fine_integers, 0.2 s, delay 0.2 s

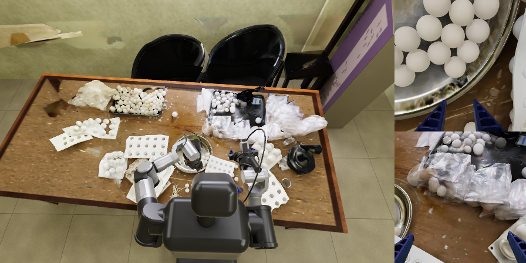R 442 -212 232, 82 13 -56, 17 -99 2, 103. L 367 59 56, -5 -12 -99, -41 -90 13, 30. Camera -90 9 1426, 48 3 -88, 1 -100 -2
44163,-21235,23212,-27101,-2408,-14377,10340,36697,5940,5578,29416,-6335,-340,3044

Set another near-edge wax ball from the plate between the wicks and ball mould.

44163,-21235,23212,-27101,-2408,-14377,10340,37652,5699,5625,29327,-6109,-340,3014
